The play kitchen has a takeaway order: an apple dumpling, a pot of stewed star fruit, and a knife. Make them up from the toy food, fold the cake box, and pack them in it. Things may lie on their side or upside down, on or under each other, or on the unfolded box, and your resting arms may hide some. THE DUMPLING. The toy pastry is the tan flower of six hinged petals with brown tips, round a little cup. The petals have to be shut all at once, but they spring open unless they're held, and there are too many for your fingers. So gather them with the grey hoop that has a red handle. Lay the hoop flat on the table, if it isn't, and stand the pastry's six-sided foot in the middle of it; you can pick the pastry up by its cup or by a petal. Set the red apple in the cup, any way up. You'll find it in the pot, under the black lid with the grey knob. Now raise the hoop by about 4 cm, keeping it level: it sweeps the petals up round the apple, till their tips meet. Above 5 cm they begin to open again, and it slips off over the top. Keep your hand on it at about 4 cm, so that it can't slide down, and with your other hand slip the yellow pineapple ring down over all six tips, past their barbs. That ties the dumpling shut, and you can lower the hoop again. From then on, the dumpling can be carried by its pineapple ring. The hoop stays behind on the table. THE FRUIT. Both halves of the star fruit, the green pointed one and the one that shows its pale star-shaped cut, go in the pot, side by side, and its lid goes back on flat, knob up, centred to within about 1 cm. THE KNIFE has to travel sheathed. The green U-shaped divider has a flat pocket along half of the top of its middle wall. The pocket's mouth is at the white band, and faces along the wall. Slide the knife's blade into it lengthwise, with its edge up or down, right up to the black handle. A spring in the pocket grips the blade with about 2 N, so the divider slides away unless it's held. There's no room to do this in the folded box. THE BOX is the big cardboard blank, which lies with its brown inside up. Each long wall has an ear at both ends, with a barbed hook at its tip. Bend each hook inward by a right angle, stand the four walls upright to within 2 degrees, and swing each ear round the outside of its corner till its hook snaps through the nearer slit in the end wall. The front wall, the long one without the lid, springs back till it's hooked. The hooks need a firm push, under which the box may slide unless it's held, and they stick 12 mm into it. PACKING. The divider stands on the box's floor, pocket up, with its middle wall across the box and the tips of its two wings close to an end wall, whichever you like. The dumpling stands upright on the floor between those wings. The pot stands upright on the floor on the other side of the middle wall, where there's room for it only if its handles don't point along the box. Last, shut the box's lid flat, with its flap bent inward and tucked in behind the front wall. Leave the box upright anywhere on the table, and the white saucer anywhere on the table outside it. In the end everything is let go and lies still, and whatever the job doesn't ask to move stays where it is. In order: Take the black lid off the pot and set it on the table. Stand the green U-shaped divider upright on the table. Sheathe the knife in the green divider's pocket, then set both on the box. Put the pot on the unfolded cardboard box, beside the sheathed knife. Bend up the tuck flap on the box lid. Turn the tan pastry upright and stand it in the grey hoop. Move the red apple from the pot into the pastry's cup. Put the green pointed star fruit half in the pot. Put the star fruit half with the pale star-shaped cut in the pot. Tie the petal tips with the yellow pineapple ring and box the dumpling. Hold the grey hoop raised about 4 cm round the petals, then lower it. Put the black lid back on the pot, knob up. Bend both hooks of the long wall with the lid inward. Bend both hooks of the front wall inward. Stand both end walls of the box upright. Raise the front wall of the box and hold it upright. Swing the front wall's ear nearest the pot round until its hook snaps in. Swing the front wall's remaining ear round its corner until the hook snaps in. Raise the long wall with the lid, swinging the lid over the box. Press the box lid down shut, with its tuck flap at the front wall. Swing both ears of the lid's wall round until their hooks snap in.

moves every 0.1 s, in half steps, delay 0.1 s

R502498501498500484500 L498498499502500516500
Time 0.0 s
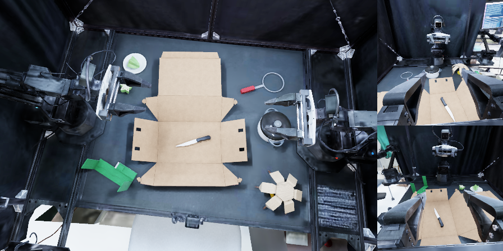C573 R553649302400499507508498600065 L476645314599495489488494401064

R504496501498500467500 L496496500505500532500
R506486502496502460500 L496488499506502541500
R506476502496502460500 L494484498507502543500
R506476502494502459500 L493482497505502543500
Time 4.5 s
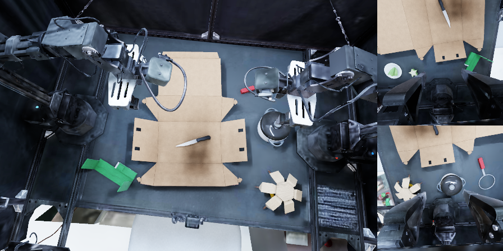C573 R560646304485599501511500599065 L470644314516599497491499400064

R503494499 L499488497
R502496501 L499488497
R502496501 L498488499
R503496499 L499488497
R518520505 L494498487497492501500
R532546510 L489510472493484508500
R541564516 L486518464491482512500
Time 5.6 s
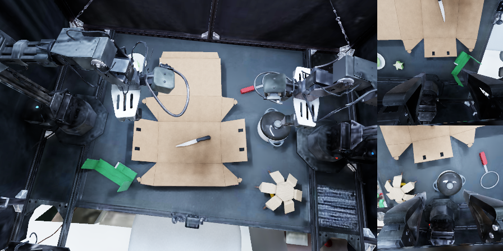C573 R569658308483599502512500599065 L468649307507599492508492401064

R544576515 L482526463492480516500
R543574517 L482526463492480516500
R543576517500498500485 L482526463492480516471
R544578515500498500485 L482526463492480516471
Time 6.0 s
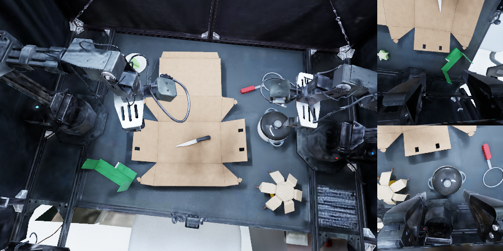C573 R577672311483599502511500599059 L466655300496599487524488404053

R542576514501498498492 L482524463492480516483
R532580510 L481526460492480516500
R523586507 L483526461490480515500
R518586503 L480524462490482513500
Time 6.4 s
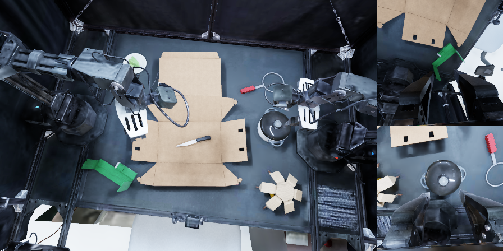C573 R582683313483598502511500599051 L464660294489598481537486408036

R513556501 L481528456489478517500
R507530498 L478534451488472521500
R505514498 L476538446487470523500
R506510496 L476540446487470523500
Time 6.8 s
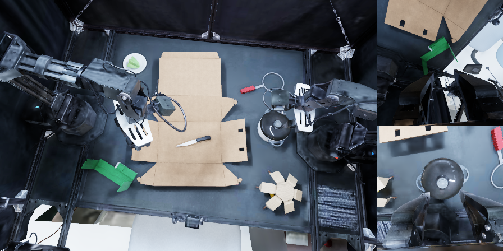C573 R584691313482598502511500599051 L461666287481594472553486416036

R503510497 L475538443487470523500
R505510498 L475538443486470525500
R505510498 L475538443486470525500
R505510498 L475538443486470525500
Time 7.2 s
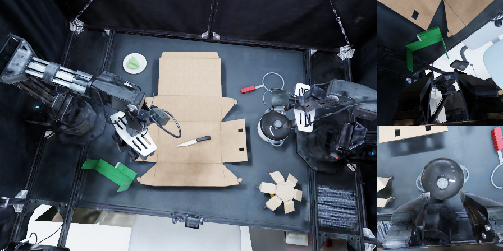C573 R584691313482598502511500599051 L458674277474588460570489430036

R503508497 L477538444487470523500
R505508498 L475534448487472523500
R505510498 L482522463490480515500
R505508498 L486522475492488510500
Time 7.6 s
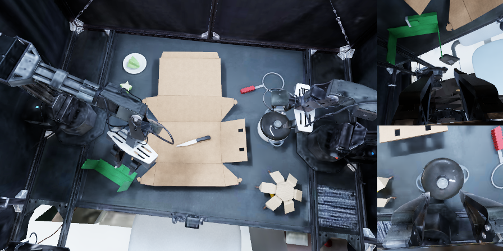C573 R584691313482598502511500599051 L455681268471581449583495445036

R505510498 L489526485495492507500
R505510498 L490526487496494505500
R505510498 L491520490497496503500
R505510498 L492516493
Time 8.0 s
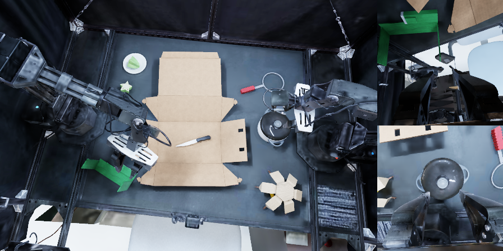C573 R584691313482598502511500599051 L454687266471578445587497451036

R503508497 L492512493497498503500
R503508497 L490512492
R503506499 L491510495497498503500
R501504498 L491510495
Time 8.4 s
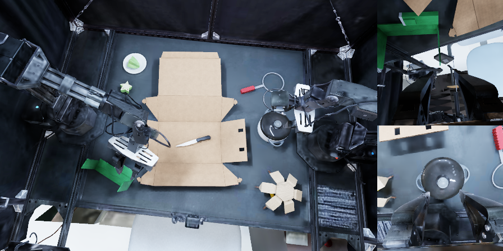C573 R584691313483598502511500599051 L454690265471577443588499453036

R503504499 L491504495
L491502495
R502504501 L493496495
R503504499 L493494497
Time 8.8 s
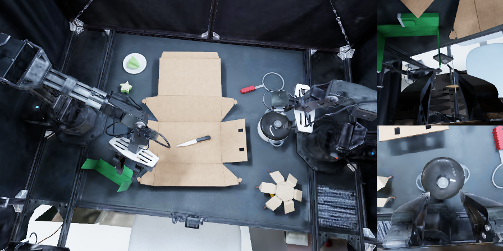C573 R584691313483598502511500599051 L454692265471576443588499453036

L491492496
L493494497
R501504498 L494494498
L494496498
R503504499 L494494498
L494492498
L496494499
L496492499
L495492496
L494494498
L497492497
L496492499
L497492497
L496492499
L496494499
L494494498
L496492499
L494492498
L496492499
L496494499
L497494497
L495492496
R500530500 L485514488
R502560501 L474534479498506499500
R502564501 L473538477498506499500
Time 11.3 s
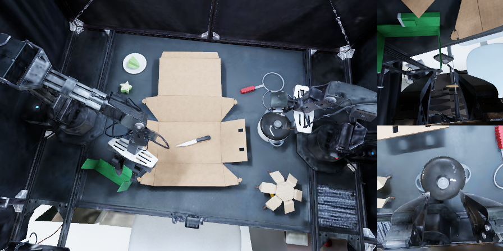C573 R584695313483599502511500599051 L453694264470576442588499453036

R500550500 L476534480
R502542501 L481528482
R500534500 L482524485
R501528498 L483520489
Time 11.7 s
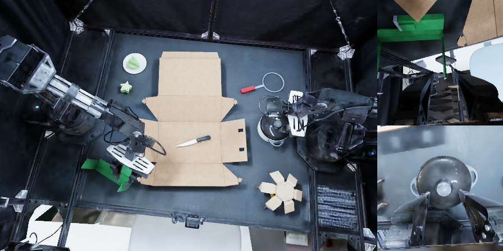C573 R585704313484599502511500599051 L449700260469576443587499451036

R500520500 L487514490
R500516500 L490508494
R500508500 L491504495
R501506498 L493500497
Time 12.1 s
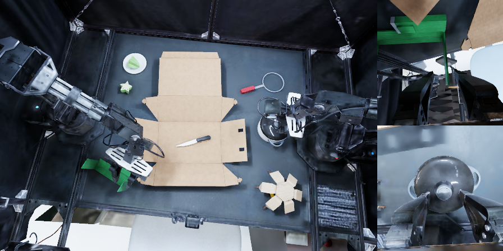C573 R585707313483599502511500599051 L448703259469576443588499452036

R501506498500500500460 L494498498498502499463
R503508499498500499460 L494496498498502499463
R504506500498500499462 L494496498500502500478
R504508500501500498469 L496496499
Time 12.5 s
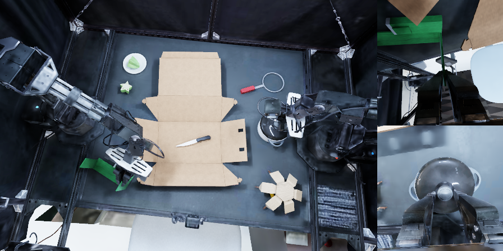C573 R584706313482598502512501599029 L448703259469576443587498451002

R507506498500498496474 L494498500
R507506498501498496476 L494496498
R506506500500498496476 L494496498
R507506498499498497476 L496496499
R507508498 L496496499
R507506498 L494494498
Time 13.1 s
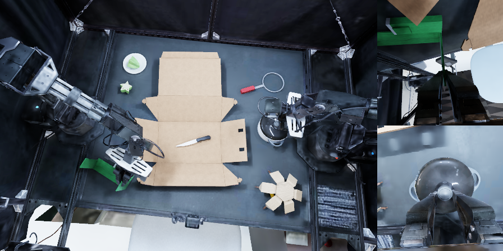C573 R584706313481598501512501599025 L448703259469576443587498451003

R507508498 L496496499
R507506498 L496496499
R506462502 L494464493503506493497
R506420507 L492434488508510486497
R487418534 L489432483509516476497
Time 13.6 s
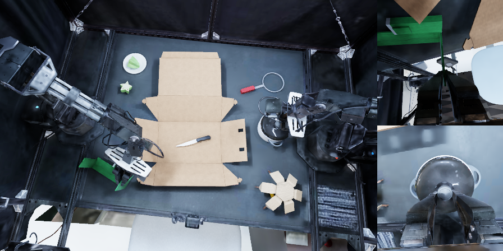C573 R585704313484599500512502599025 L447702259469578445587499450003

R471440559 L489450485509518471497
R468462571 L489466489508518473497
R464476576 L491472490508516473497
R463484578 L493474491508516473497
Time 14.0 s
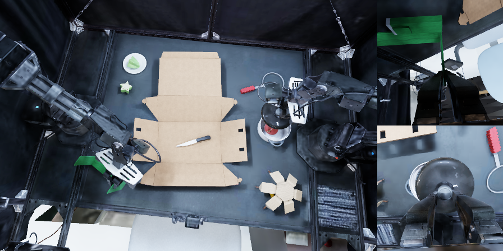C573 R582695322484599500511502599025 L444695257474585453581492441003

R460488581 L491474490509516471497
R459488583 L491476490509518471497
R459488583 L492476488509518471497
R460486581 L492478488509516471497
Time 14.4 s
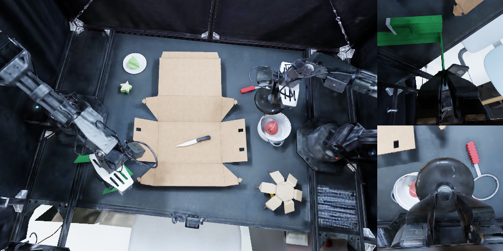C573 R576695335484599499511502599025 L442694256482591462573486433003

R461486584 L494480489507516471497
R461486584 L492482488507518471497
R463486584 L492484488508518473497
R462486582 L491488490508516473497
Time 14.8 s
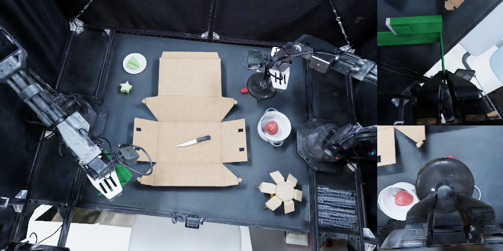C573 R570695349484599499511503599025 L439693255493595470563481425003

R462484582 L493490491508516473497
R462484582 L493488491509518471497
R464484582 L490492492509518471497
R464480582 L488494493508518473497
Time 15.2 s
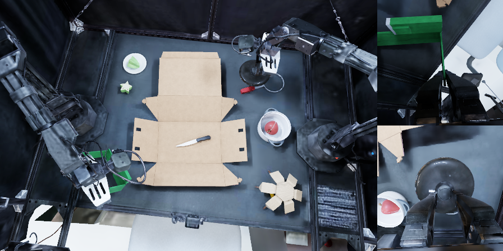C573 R563695364484599499511503599025 L437693253505597478551478417003

R464480582 L487498495510518474497
R464492581505500504490 L487498495511518472497
R467502579505500504490 L488498493511518472497
R469506569505498504490 L490498494510518474497
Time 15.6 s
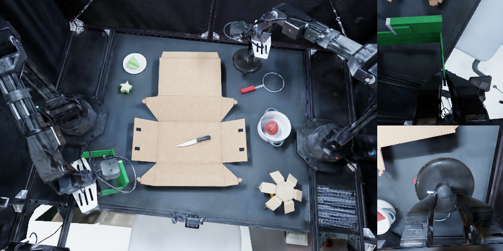C573 R558697376484599499511503599025 L434694252516597483541478412003

R480526546505498504490 L491502496510518474497
R488542525505500504490 L491506496512518475497
R490556513505500504490 L490508494512518475497
R496534505 L487514495516520470497
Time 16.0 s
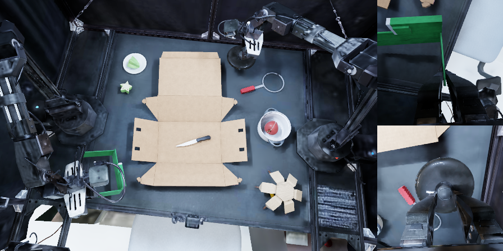C573 R555705383484599499511503599025 L432695251528595487529478407003

R497506501 L485516494517522466497
R497488501 L482520491519526462497
R497484501 L484526492519526462497
R497484501 L486530492516526463497
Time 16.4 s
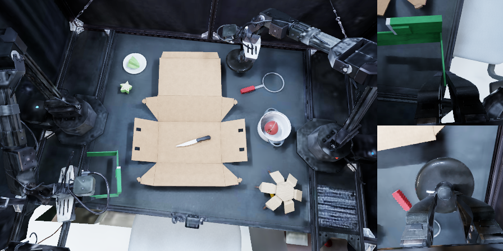C573 R555710383484599499511502599025 L428700249546588492511485402003

R497482501 L490528494515522467497
R499482502 L491524495513518473497
R497482501 L497512497507512483497
R497482501 L498510499506510485497
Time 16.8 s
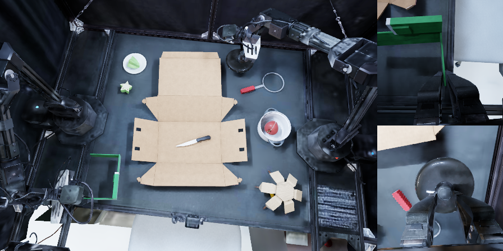C573 R555710383484599499511503599025 L425705248558581493499492400003

R497482501 L499508497505508487497
R497482501 L497510497506508485497
R497482501 L496508499506508485497
R499482502 L496508499505508487497
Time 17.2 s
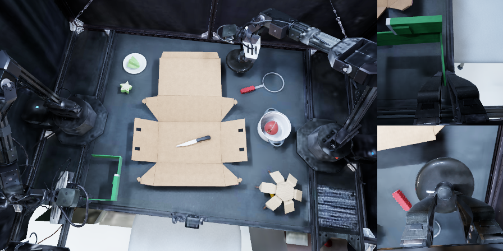C573 R555710383484599499511503599025 L424707247562578493496495400003

R497482501 L496508499505510487497
R497482501 L499504497504508489497
R499482502 L502498501503504493497
R497480501 L503494499
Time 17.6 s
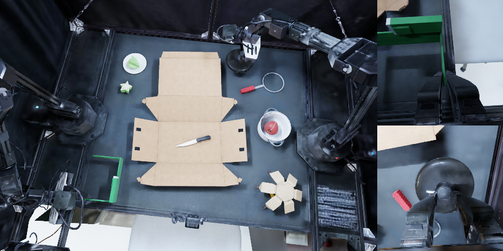C573 R555710383484599499511503599025 L423710247566575493491499400003

R499482502 L504492500
R497482503 L504492500
R497482501 L503492499
R497482501 L503492499
R499480502 L503492497
R497480501 L503492499
R497482501 L504492500
R497482503 L504492500
R497480501 L503492499
R497482503 L503492499
R497480501 L501490496
R499482502 L503492499
R497482503 L503492497
R499480502 L503492499
R497482501 L503492499
R497480501 L503492499
R497480503 L504492500
R497482501 L503492499
R499482502 L503492499
R497480501 L503492499
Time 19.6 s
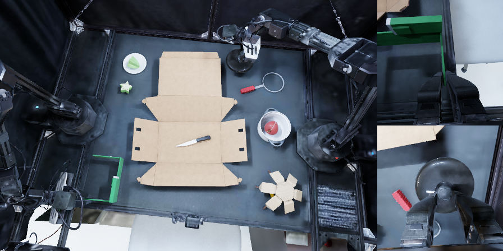C573 R555710383484599499511503599025 L424710247566575494491500400002

R497482501 L501494498
R497480501 L503494499
R497480501 L503494499
R498500499 L502498501497502497497
R498518499 L501504503495502496497
R501528498 L499516508
R499526497 L499528513
R498518499 L501526513
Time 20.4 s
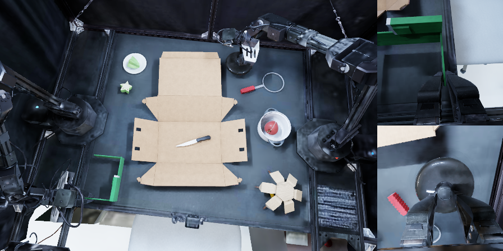C573 R556717383484599499511502599025 L424712248567574492491498400002

R497512501 L502522511
R498504499 L501516509
R497496501 L499512508
R497492501 L500506504
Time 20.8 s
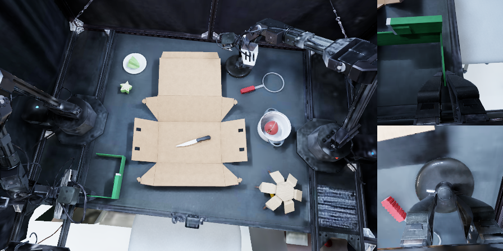C573 R556720383484599499511502599025 L424716250567574492491498400002

R497490501
R499488502
R498488499
R498490499501500503526 L500496500498502499521
R500490500502500501526 L500498500499500497521
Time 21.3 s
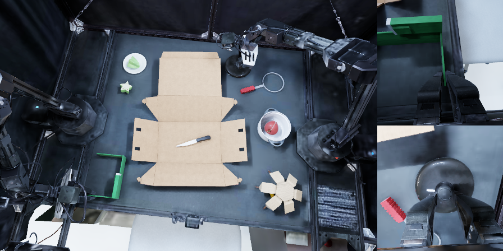C573 R556720383484599500511502599028 L424717250567573492490498400007

R500488500504500501521 L500498500498500499516
R498486499
R499484502
R499484502
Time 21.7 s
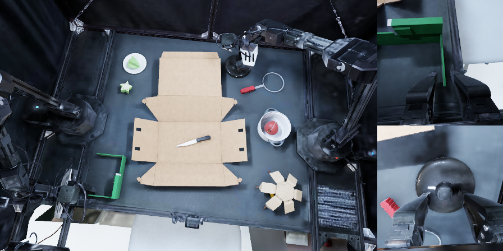C573 R556721383484599500511502599048 L423717250568573492490498401023

R499484502
R499484502
R499484502
R499440502 L500452500
R497394501 L500408500
R487362489505496504500 L498376495497500501506
R477352476508494507500 L498370495497498501506
R467390453508490507500 L498408495496488505500
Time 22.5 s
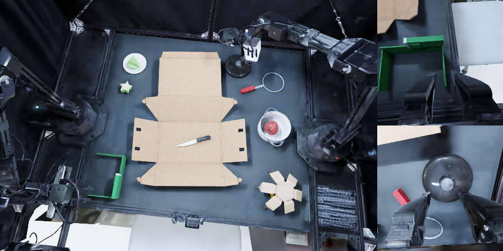C573 R556708380486599497510504599049 L424699251568573492489499401028

R457428434508488507500 L496446494497478507500
R454456424506488507500 L497470492498474510500
R469466447504492506500 L502480494500480506500
R473470449504492506481 L503484493500480506500
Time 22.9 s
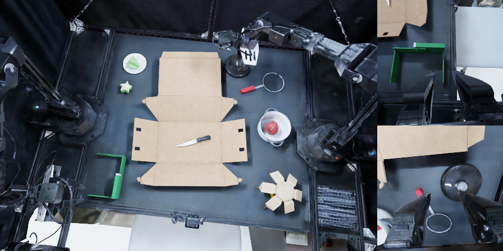C573 R550703370485599497504504600049 L423692251566575498500498400028

R471470442506494507481 L503486493499476508500
R464470426506492507489 L504484495498472510500
R468468445506492507500 L503486493498480506500
R470470443504492506500 L505488493498480506500
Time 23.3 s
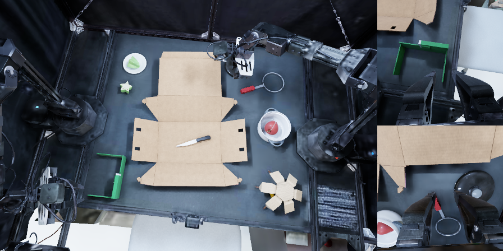C573 R545703360485599497499503600031 L423690252562578507513498401028

R471472442504492506500 L507490494495476507500
R466472427503490508500 L510488495495472509500
R472470444503492508500 L507490494495480507500
R472472446504492506500 L509492493496480505500
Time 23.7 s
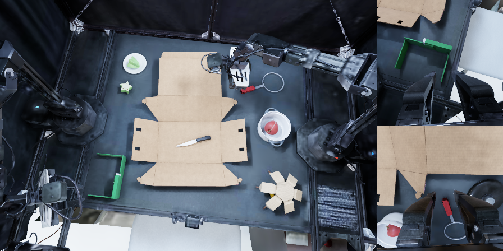C573 R540702349485599496493503600031 L424688252557581514527497404028

R468472438503494508500 L513494494495476507500
R462472425505490508500 L517494494493472508500
R472470444505492508500 L514496492494480504500
R474472445504492506500 L513498494494480504500
